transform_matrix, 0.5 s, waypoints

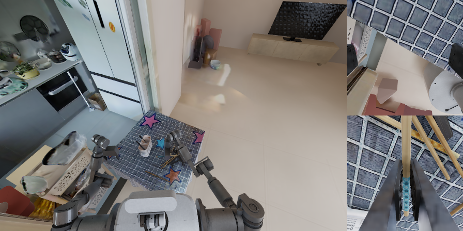R 524 -7 70, 1 16 -99, -100 0 -1, 6. L 478 435 160, 0 0 -100, -1 -100 0, 94. Camera -47 -66 1257, 67 -3 -74, -5 -100 -1
right matrix: 0.005 -1.000 0.010 0.524 -0.986 -0.004 0.164 -0.007 -0.164 -0.010 -0.986 0.070; gripper: 0.006
left matrix: 1.000 -0.007 0.002 0.478 -0.007 -1.000 -0.004 0.435 0.002 0.004 -1.000 0.160; gripper: 0.094

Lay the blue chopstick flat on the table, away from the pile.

right matrix: 0.669 -0.733 0.121 0.551 -0.737 -0.636 0.226 -0.029 -0.089 -0.240 -0.967 0.087; gripper: 0.003
left matrix: 1.000 -0.007 0.003 0.478 -0.007 -1.000 -0.005 0.435 0.003 0.005 -1.000 0.161
